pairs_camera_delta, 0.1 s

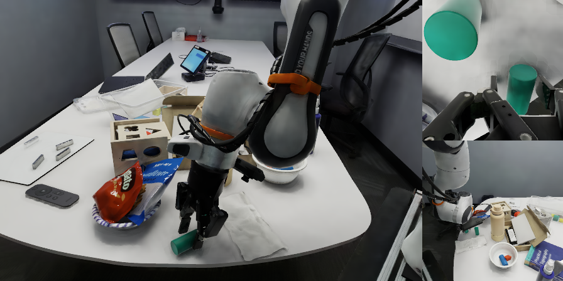R -42 198 591, -26 94 25, 60 35 -71, 50. Camera 457, 3 -90 -44

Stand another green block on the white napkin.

position x=+2 y=+4 z=-5 rotation rx=-1.8 ry=-1.6 rz=+3.1 grip=-1
